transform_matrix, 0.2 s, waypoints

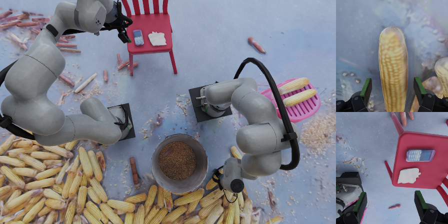R -401 -111 510, 0 26 -97, -100 0 0, 84. L 460 249 40, 0 0 -100, 89 46 0, 77. Camera 220 -47 1388, -20 5 -98, 23 97 0
right matrix: 0.005 -1.000 0.003 -0.401 -0.966 -0.004 0.259 -0.111 -0.259 -0.004 -0.966 0.510; gripper: 0.084
left matrix: -0.457 0.889 0.003 0.460 0.889 0.457 -0.005 0.249 -0.006 0.001 -1.000 0.040; gripper: 0.077

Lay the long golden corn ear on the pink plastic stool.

right matrix: 0.005 -1.000 -0.001 -0.401 -0.966 -0.005 0.260 -0.110 -0.260 -0.001 -0.966 0.509
left matrix: -0.452 0.892 0.001 0.462 0.892 0.452 -0.006 0.249 -0.006 -0.002 -1.000 0.020; gripper: 0.076
